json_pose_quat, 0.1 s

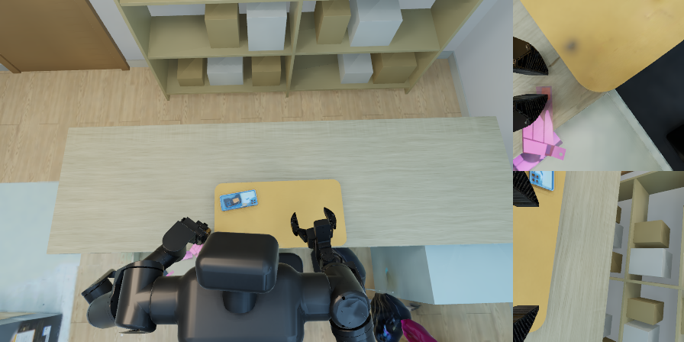R 277 -230 219, 83 11 -55, 15 -99 3, 105. L 212 197 15, 0 0 -100, -81 59 0, 23. Camera 46 -44 1406, 31 1 -95, -2 -100 -1
{"right": {"position": [0.277, -0.230, 0.219], "rotation": [0.021, -0.877, -0.074, -0.475], "gripper": 0.105}, "left": {"position": [0.212, 0.197, 0.015], "rotation": [0.002, -0.455, 0.890, -0.002], "gripper": 0.023}}

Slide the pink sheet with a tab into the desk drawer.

{"left": {"position": [0.210, 0.199, 0.015], "rotation": [0.001, -0.456, 0.890, -0.001], "gripper": 0.022}}
